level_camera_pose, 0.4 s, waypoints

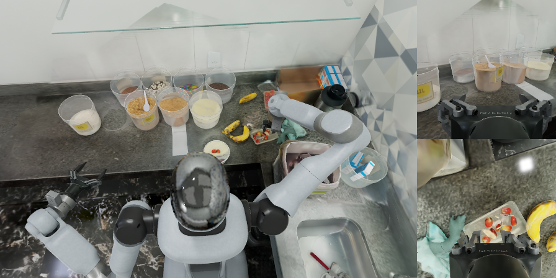R 324 1131 704, 4 99 15, -98 0 20, 38. L -497 1019 460, 33 26 91, 94 1 -34, 102. Camera 1390, 0 86 51, 100 0 0
R581783426504599515402500520038 L376755365533526591594501466102

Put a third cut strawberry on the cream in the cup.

R582791427504599515402501520033
